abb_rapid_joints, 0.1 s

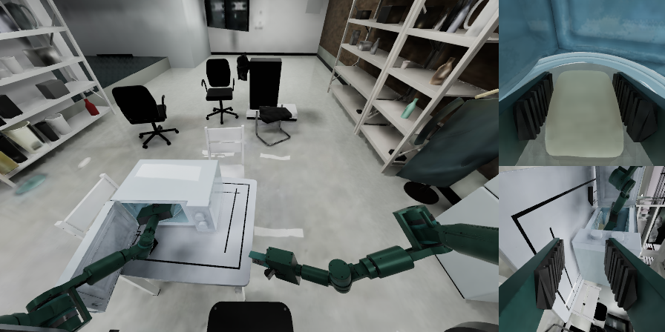R joints -60 67 -5 -97 -48 33 -1, 295 -18 164, 35 86 -37, 15 34 93, 34. L joints 72 77 -60 -42 73 40 -119, 618 496 88, 89 27 -37, 29 -96 0, 49. Torso joints 61. Base. Camera 60 -5 877, 73 1 -69, 1 -100 -1
T_ROB_R: MoveAbsJ [-60.3,67.2,-5.4,-97.1,-48.0,32.7,-1.1], vmax, fine, tool0;
T_ROB_R: g_MoveTo 34.2;
T_ROB_L: MoveAbsJ [71.6,77.1,-60.2,-42.3,72.7,39.8,-119.4], vmax, fine, tool0;
T_ROB_L: g_MoveTo 48.7;
Set_torso [61.0];
Set_base [0.0,0.0,0.0];

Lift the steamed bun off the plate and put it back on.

T_ROB_R: g_MoveTo 33.3;
T_ROB_L: MoveAbsJ [71.7,77.1,-60.6,-43.6,71.8,39.8,-117.9], vmax, fine, tool0;
T_ROB_L: g_MoveTo 46.7;
